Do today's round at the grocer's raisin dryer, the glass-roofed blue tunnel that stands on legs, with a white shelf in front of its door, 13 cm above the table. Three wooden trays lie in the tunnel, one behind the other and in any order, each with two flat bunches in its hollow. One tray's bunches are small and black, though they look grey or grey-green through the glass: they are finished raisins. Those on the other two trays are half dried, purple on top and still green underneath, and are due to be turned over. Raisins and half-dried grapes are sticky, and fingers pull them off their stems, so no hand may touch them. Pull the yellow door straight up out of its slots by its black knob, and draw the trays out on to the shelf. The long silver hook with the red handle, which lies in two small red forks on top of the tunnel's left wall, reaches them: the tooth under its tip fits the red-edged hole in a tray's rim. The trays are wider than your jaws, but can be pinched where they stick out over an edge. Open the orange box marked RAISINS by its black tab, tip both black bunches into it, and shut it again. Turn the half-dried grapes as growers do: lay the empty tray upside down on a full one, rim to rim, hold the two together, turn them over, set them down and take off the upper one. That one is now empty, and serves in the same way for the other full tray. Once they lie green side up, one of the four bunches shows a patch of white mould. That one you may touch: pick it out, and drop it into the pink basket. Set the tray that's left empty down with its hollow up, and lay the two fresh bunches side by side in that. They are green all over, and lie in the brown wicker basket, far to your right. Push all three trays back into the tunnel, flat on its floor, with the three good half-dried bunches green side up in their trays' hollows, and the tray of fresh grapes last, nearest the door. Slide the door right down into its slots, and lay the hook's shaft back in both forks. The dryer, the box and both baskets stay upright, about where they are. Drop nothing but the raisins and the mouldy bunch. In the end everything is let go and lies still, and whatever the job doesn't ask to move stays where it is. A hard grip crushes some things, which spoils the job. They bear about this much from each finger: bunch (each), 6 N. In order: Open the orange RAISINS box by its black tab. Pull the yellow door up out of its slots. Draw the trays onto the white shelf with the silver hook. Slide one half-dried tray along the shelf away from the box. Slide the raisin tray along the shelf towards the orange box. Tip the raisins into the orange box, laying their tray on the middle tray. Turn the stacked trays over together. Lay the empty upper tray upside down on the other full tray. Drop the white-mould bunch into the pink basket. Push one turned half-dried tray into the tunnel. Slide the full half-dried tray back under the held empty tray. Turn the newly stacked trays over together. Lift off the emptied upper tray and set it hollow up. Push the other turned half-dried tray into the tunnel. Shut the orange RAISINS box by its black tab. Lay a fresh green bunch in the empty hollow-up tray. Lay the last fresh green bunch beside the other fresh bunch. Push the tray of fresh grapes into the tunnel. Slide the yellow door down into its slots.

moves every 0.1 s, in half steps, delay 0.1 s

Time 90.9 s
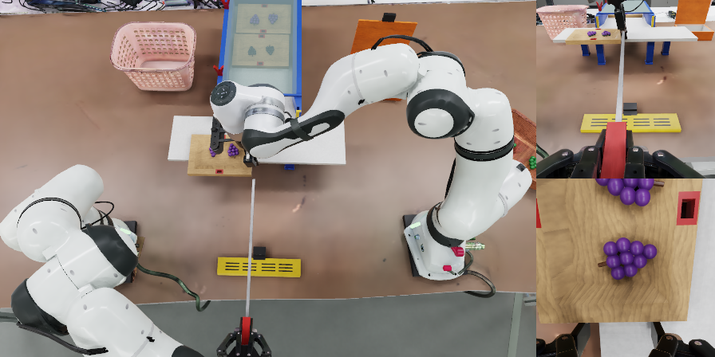C568 R484784388518598501503499600066e582671368 L480770263503549587600500496021e409680278

R413504509497502514500 L498502504e489496494
R413502509498502512500 L498500504
R413502509498502512500
R415502510498502512500
R415504513498502512500
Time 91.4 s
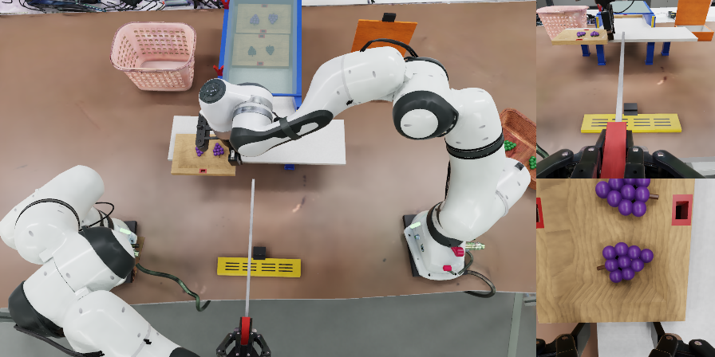C568 R470784389510599500503499600066e576677370 L479770263503549587600500496021e408679277

R416504516498502512500
R418504517498502512500
R421504516498502512500
R431504515499500511500
R441502516500500509500
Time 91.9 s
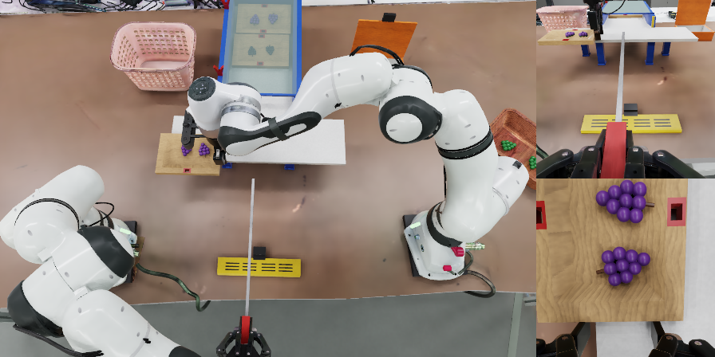C568 R458785390503600500503500600066e571684370 L479770263503549587600500496021e408679277

R458502514
R473500512
R487492511
R496486511
R503470511
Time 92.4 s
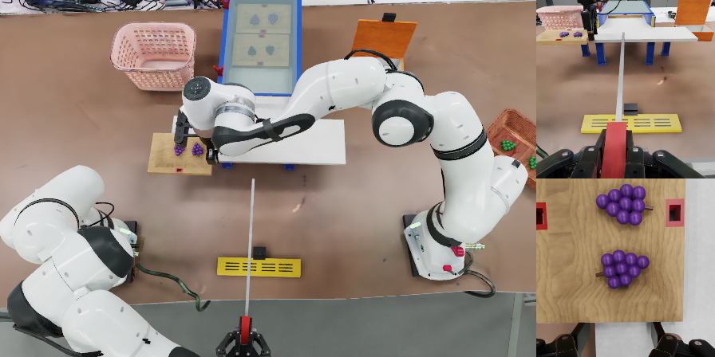C568 R453785390500600500504500600066e568687370 L479770263503549587600500496021e407679277

R509454509
R511432508 Le490500492
R512418507 Le491500491
R516422504
R520428502496498495500
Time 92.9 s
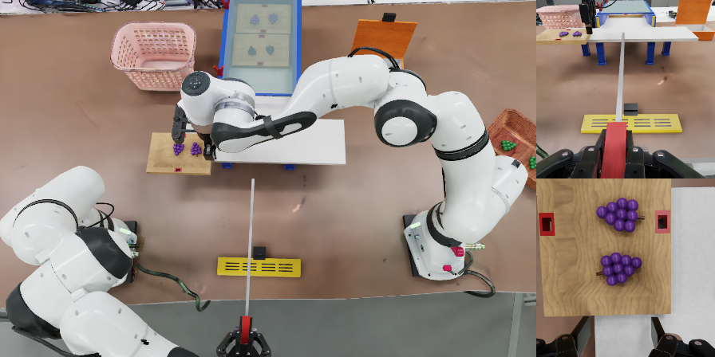C568 R451778391498600502504498600066e569685369 L479770263503549587600500496021e407679276

R522440498494498494500
R521450495492498493500
R519458494491498495500
R519462494491498495500
R519470494491498495500
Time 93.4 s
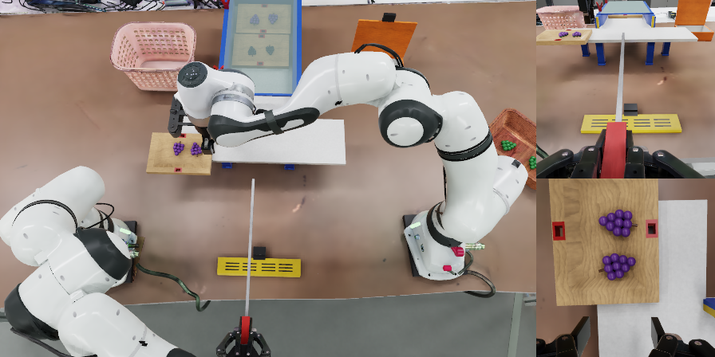C568 R451769392498600503505497600066e570683368 L479770263503549587600500496021e406679276

R519470494491498495500
R519470494491496495500
R519468494491496495500
R519468494491496495500
R519472494493496496500
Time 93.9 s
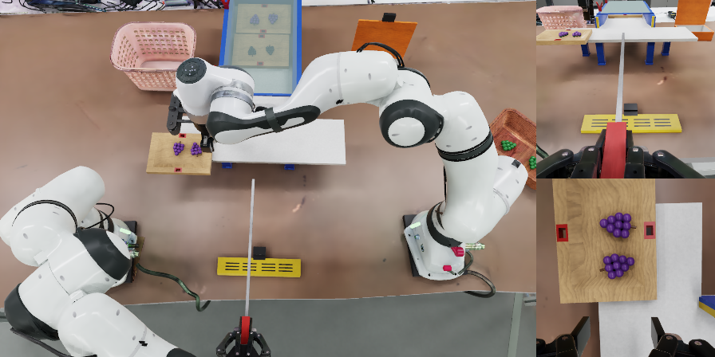C568 R451766392498600503505497600066e570682368 L479770263503549587600500496021e406679276

R519478494493496496500
R519484494491496495500
R520486493491496495500
R520486493491496495500
R515486497493498496500
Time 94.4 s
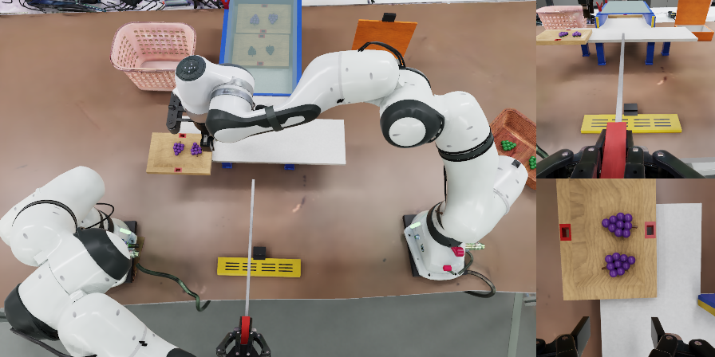C568 R452765392499600502504498600066e570682367 L479770263503549587600500496021e406679276

R512490500
R506494501
hold
hold
R498504499
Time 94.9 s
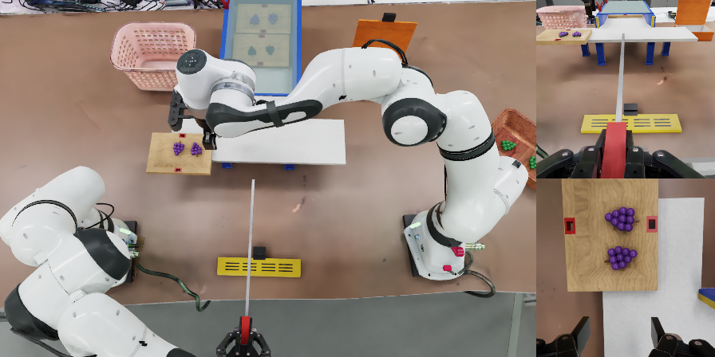C568 R454763392500600499504501600066e572681368 L479770263503549587600500496021e406679276

R498504499
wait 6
R512502500501500503500 L500502512
R524500502502500505500 L501504523
R553496504500500512500 L502508547
R579490509502500517500 L503508565502500501490
R581486510503500515500 L503502561
R601484512506500515500 L504500568
R608484507508500515500 L504498573502504496490
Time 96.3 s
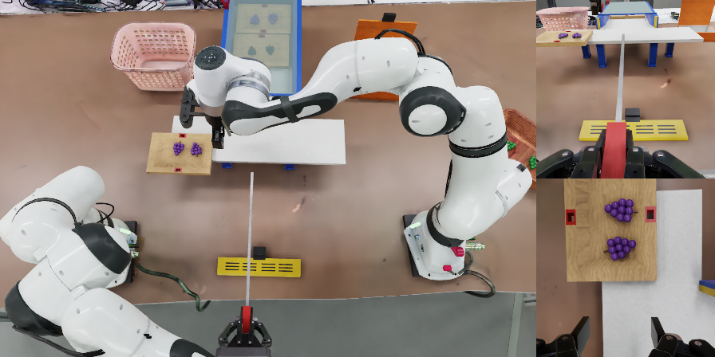C568 R460763393494600497504504600066e581673370 L480773270501548588600502498021e407677278

R616486504508500518500 L504498580504504497490
R600488504508500514500 L503496565502504496490
R605490507508500514500 L502496567502504496490
R605488507510500515500 L504496568500504496490
R612486508510500519500 L504496577501506494490
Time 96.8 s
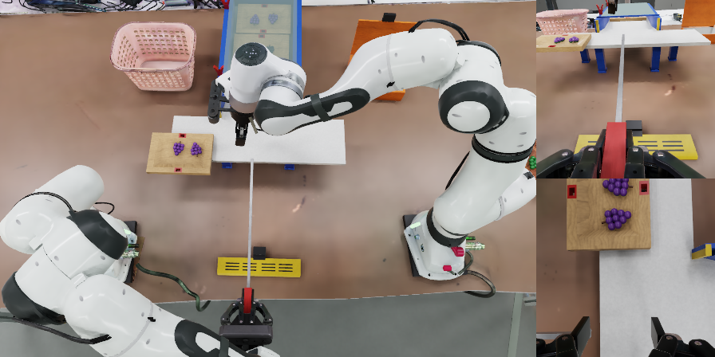C568 R475761393485599496504505600066e596661364 L480774282500547588600503498021e407673283

R596486511510500515500 L504494564501504494490
R603486515513500514500 L502494567501504494490
R606484515515500515500 L503496570501504494490
R612484516515502518500 L504496575499504493490
R596486520518502512500 L504496564499504493490
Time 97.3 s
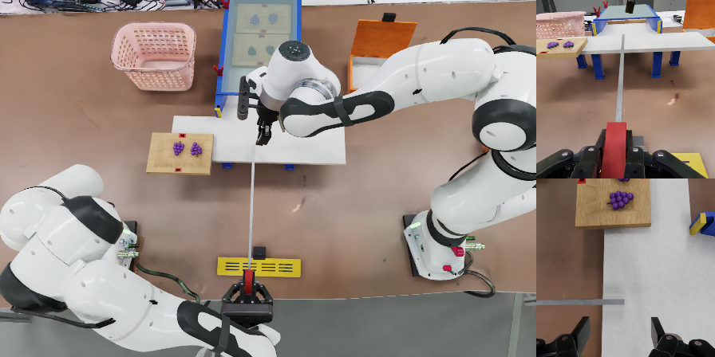C568 R489760393474596492502508600066e607651350 L480776295501546589600503497021e406669287

R602484526521504511500 L503494565499502493490
R603482524520502513500 L504494568499502493490
R611480526518502517500 L505494574499504493490
R592478527518502512500 L506494560499504493490
R592476523517502514500 L506494560499504493490
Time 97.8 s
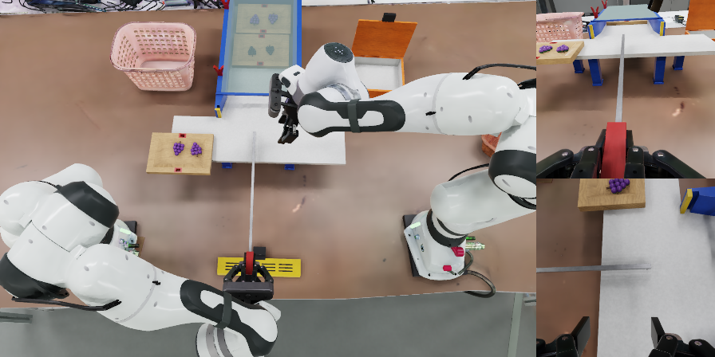C568 R505760395465593494503507600066e611648329 L481777307501546589600504497021e405665292

R592476516515502515500 L506494560499504493490
R600476513513500518500 L506494565499504493490
R586478510511500513500 L505492553499502493490
R587478507509500512500 L504490550499502493490
R590478501508500514500 L508490548499504493490
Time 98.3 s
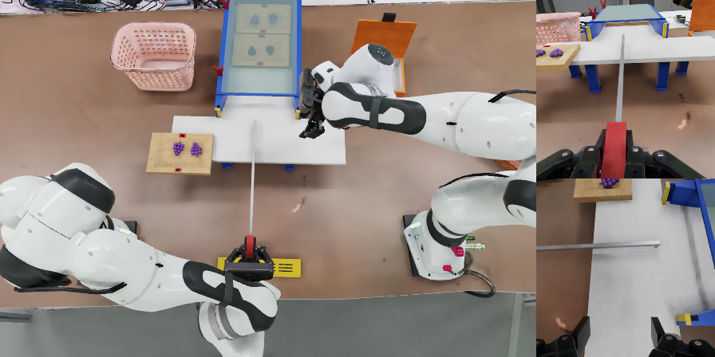C568 R520758398456590499504503600066e617648315 L481778319500546589600504498021e405663297

R598478501507498517500 L509490550499504493490
R581480498506498515500 L508490539499504493490
R583478498506498515500 L508488548499504493490
R586478497506498515500 L509488555499504493490
R571480495506498515500 L508488548499504493490
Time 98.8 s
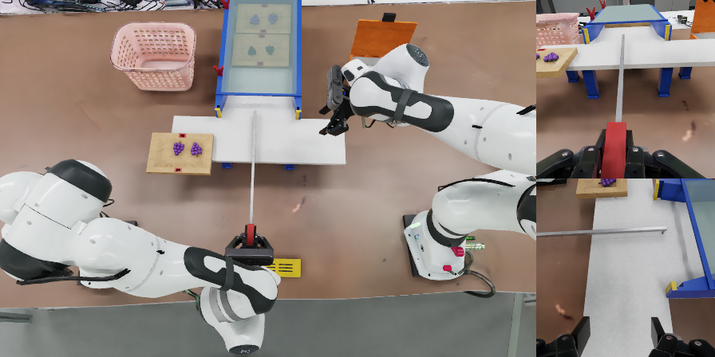C568 R535756400449586500504502600066e623650306 L481778327501546589600504497021e404661300

R562482495507498513500 L509488559499502493490
R551484494505498512500 L511488568499502493490
R533486493505498507500 L511486581499504493490
R522488494504498505500 L511484593499504493490
R510490494 L508482577499504493490
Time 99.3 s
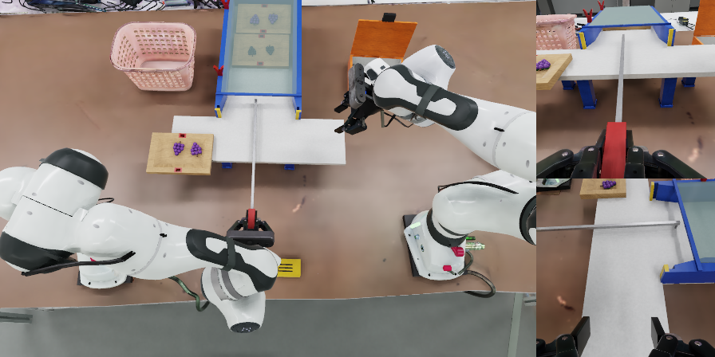C568 R545755401444583501504502600066e628651301 L482778340501546589600503497021e404659304

R506490494 L507480579498502495490
R503492495 L509478580500504496490
R505492496 L511478568500504496490
R505494496 L512478570502504496490
R504494497 L512478570502506496490
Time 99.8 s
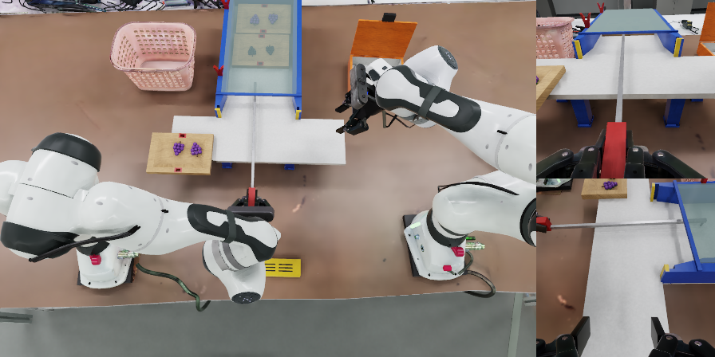C568 R545754400443582501503501600066e629652299 L482777355501546589600502498021e403657310

R501496498 L514478574504506497490
L513478576504506497490
L512480552504504497490
L512480545504504497490
Re488500498 L513480539502506496490
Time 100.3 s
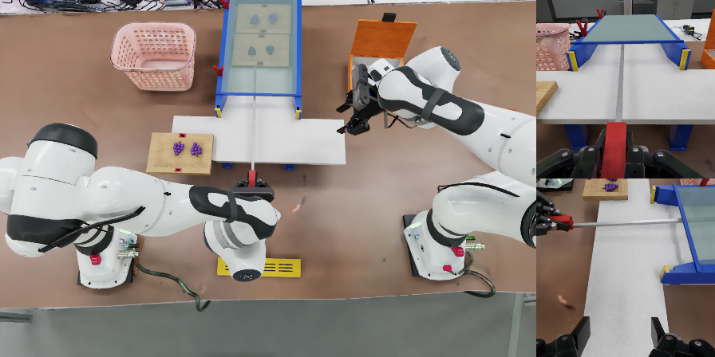C568 R546753400443582502503500600066e629653298 L482776368500544590600502499021e403656314

Re488502498 L514480533502506496490
L514482533502506496490
R503502504 L513480530
R502502505 L514482528
R500500504 L513482526
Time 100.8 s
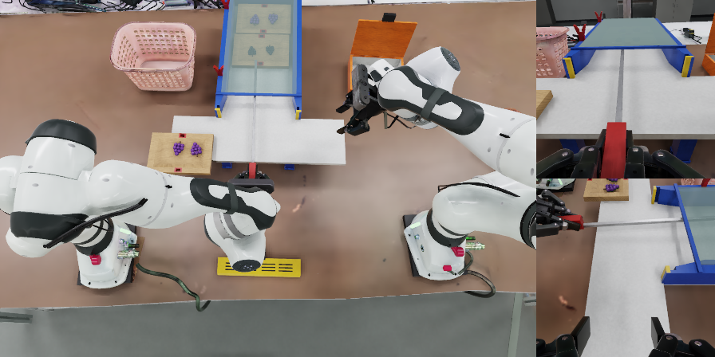C568 R546753399442582501503500600066e629653297 L482776374501543590600502498021e404656315

R500498504 L515482519
R499498502 L513482518
R497496501 L515480519
R497496501 L515480519
R497496501 L514480517
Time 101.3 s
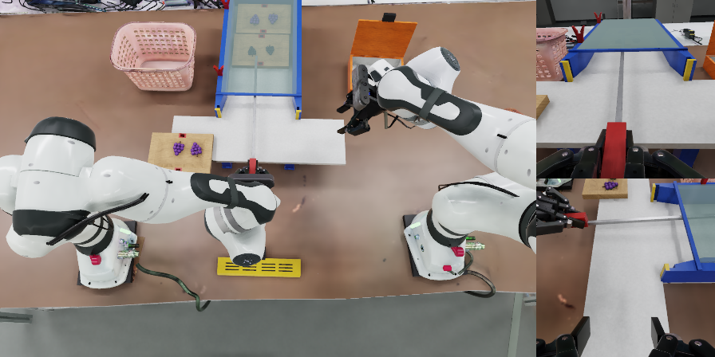C568 R546754400443582502503500600066e628653297 L483775378501543590600501498021e404656316

L512482511
L512482507
L514482503
L514482503
L514482503
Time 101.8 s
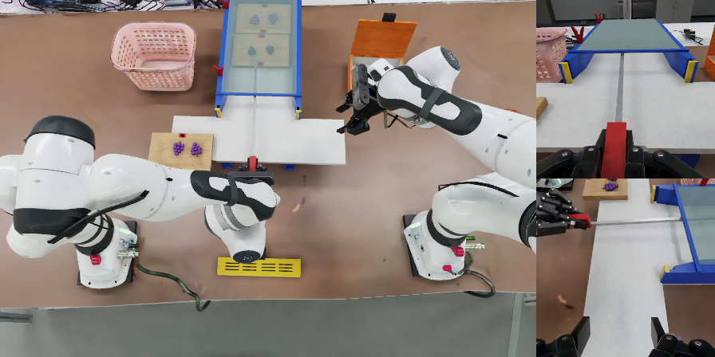C568 R546753400443582502503500600066e628653297 L483775379501543590600501498021e404656317

L512484502
L508486502
L504490500
L503494499
hold
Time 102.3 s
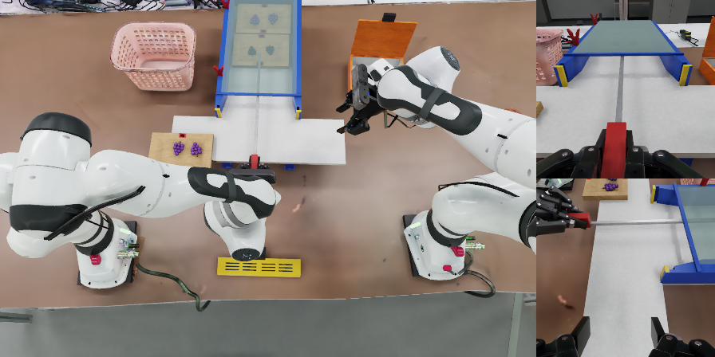C568 R546753400443582502503500600066e628653297 L484773380504544590600500496021e402655318

hold
hold
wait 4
R489502499 L495502502
R476502498499500497500 L491502500499498502490
R448504495500500491500 L489504499497498501490
